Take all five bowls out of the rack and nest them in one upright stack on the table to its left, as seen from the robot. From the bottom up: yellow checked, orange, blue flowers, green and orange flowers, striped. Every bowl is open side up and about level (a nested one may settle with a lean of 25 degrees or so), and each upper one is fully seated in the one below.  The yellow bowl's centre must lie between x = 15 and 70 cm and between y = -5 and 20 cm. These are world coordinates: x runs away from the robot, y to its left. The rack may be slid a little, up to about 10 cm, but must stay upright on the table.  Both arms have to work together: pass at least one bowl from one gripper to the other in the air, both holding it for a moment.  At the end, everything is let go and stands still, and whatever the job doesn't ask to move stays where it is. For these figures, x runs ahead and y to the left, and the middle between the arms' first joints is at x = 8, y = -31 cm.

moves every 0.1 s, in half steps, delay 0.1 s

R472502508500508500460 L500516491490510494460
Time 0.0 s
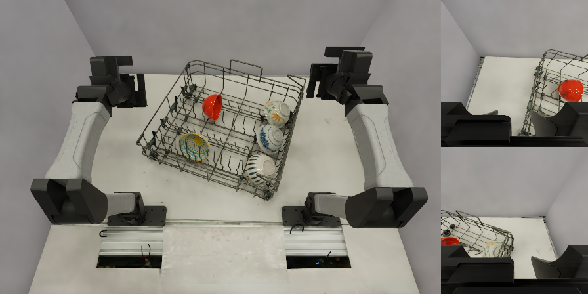C562 R582651385503557582600499497067 L427662382501567574600498501067

R444502518503514501460 L497530481481518490460
R421504525503522501460 L497544472472526485469
R423506533503530501473 L499560464462532484491
R437514540503540501494 L507568458459536481510
R447520541503544501500 L512570453457538477500
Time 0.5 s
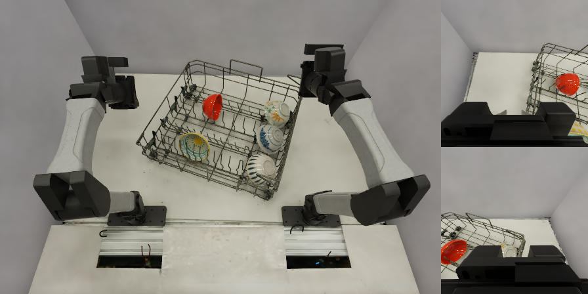C562 R564651389508556582600498491013 L425668379515576564599489489031

R483538549504546500500 L511566452457540477500
R514550558506544499500 L511560452458540477500
R540560563506542499500 L511558452461540477500
R549566564504536498500 L511556447460538476500
R549560567502528499500 L529552447467532479500
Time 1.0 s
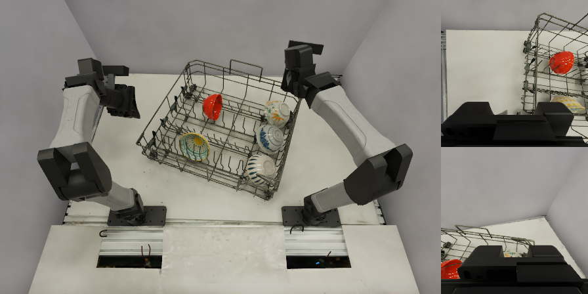C562 R563656399524553582596499473012 L425678374534584543593475475030

R543548570499518498500 L545546447473526483500
R532532571499504498500 L564530437480512488500
R523518574500490500500 L576524424482500491500
R511504555503486501500 L559512436486494494500
R509506570503482501500 L555502446490484498500
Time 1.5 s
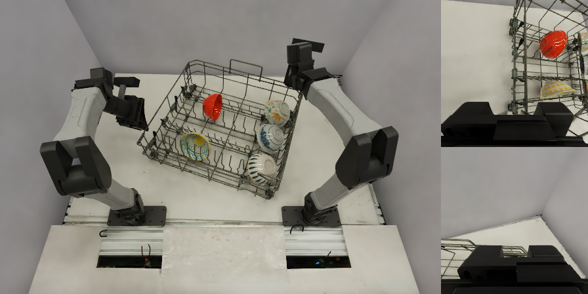C562 R569661409526554580595498470012 L433682366541585533590469468029

R509510579503478501500 L566512436482478496500
R506510571504482500500 L561514439480482492500
R501510576504478500500 L570514427477478487500
R497512576503474501500 L577514419475474486500
R495514564500478500500 L567514425476480488500
